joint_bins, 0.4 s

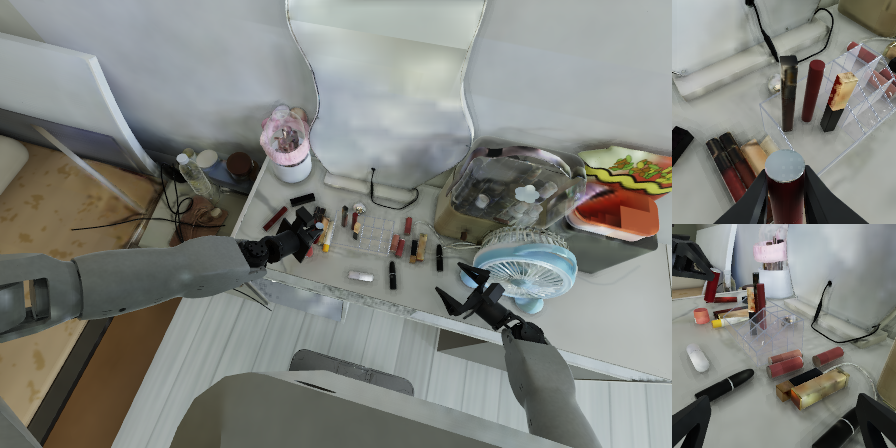R joints 9 -21 12 67 -18 34 56, 429 -158 95, 49 87 -6, 87 -49 0, 89. L joints 16 57 -71 -92 50 -10 -9, 460 211 111, 71 -48 -52, -56 -83 0, 22. Torso joints -67. Base. Head 15 66. Camera 142 72 931, 39 10 -92, 26 -96 0

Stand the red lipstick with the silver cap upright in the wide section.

128 128 128 128 128 128 128 253 117 102 131 145 106 75 103 46 128 128 128 128 128 128
